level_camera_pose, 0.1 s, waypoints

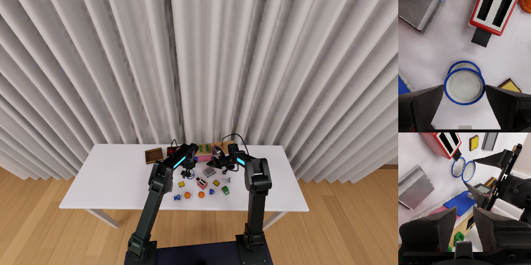R 61 892 543, -80 58 15, -60 -78 -18, 22. L -66 967 534, 0 100 0, -36 0 -93, 57. Camera 1016, 0 73 68, 100 0 0
R515723386420558515440422482022 L484742384500600500464500407057

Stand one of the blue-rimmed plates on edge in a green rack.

R515723386420558515440422482023 L484741384500600500464500407045
